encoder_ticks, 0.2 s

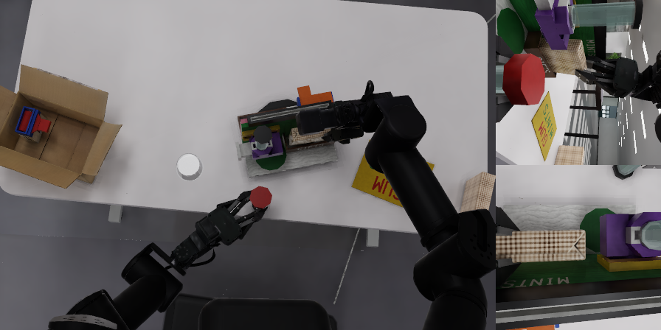R joints -52 -21 63 -56 20 5 65, 536 -109 124, 6 27 -96, 94 31 15, 21. L joints -6 13 -46 -40 17 -52 -13, 358 23 75, 70 -71 -8, -71 -70 0, 29. Camera 130 17 1420, 22 3 -97, 14 -99 0
1457,1810,2763,1416,2277,2106,2788,21,1980,2201,1520,1589,2243,1453,1899,29

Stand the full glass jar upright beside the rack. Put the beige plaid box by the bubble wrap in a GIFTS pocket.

1459,1811,2764,1418,2278,2106,2787,16,1980,2201,1520,1589,2243,1453,1899,26
